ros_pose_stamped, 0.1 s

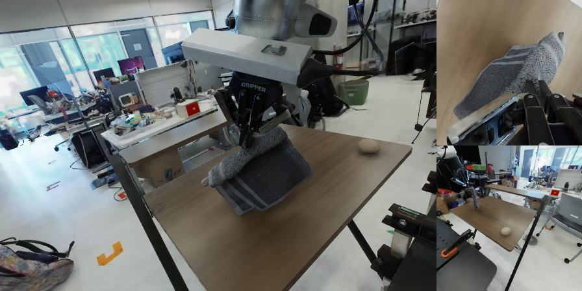R 562 198 187, 32 9 -94, 86 39 33, 9. Camera 285 416 341, 80 -45 -40, -56 -80 -21
pose: {position: {x: 0.5619, y: 0.1982, z: 0.1869}, orientation: {x: 0.539, y: 0.825, z: 0.128, w: 0.109}}
gripper: {position: 0.0092}

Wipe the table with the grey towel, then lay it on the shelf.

pose: {position: {x: 0.5560, y: 0.1748, z: 0.2379}, orientation: {x: 0.582, y: 0.794, z: 0.134, w: 0.111}}
gripper: {position: 0.0002}
